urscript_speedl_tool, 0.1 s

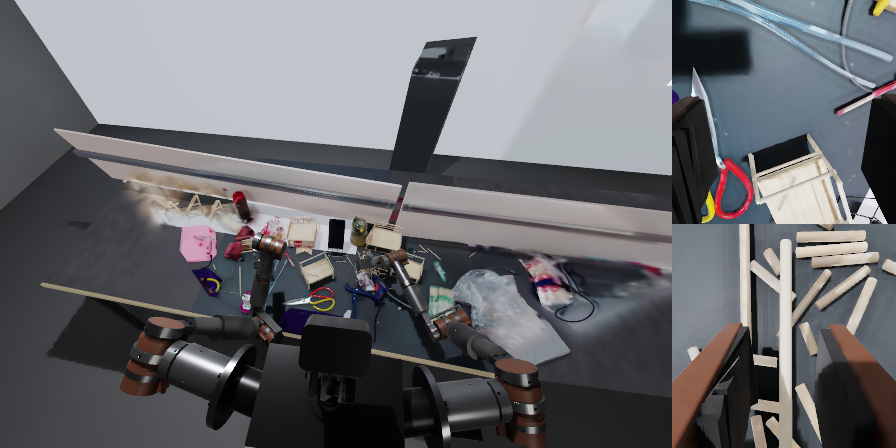R 191 1228 747, -13 85 51, 97 1 23, 19. L -239 1038 593, -4 98 20, -17 -21 96, 46. Camera 1259, 2 78 63, 100 -3 0

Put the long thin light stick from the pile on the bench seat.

speedl(in_tool([-0.005, 0.006, 0.010, 0.00, 0.00, 0.00]), a=5) # right
rq_move(186) # right
speedl(in_tool([0.000, 0.000, 0.000, 0.00, 0.00, 0.00]), a=5) # left
rq_move(92) # left
